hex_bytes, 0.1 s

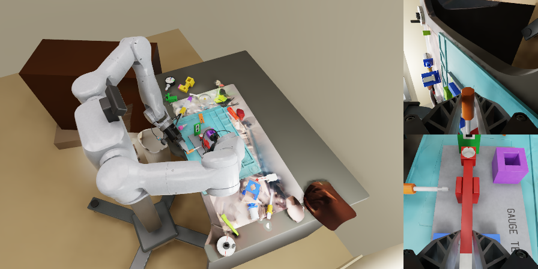R 50 1064 647, -24 87 44, 87 0 50, 12. L -69 1078 658, 64 49 -59, -27 87 42, 13. Camera 1118, 0 82 57, 100 0 0

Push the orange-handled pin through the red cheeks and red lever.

7F3800817800800800FFF800800800800800800FFF
